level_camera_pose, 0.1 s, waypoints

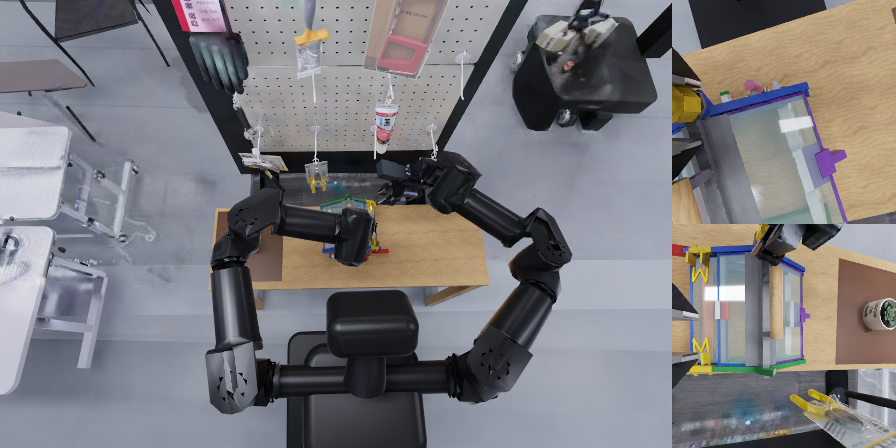R 149 1042 437, -50 87 -3, -5 0 100, 25. L 54 1115 306, 0 100 1, 24 0 97, 39. Camera 1354, 0 95 32, 100 0 0
R537761359450587497495500600025 L513779326500600501524500597039

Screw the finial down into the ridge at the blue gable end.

R537760359450586497495500600026 L514779326500600500524500597040
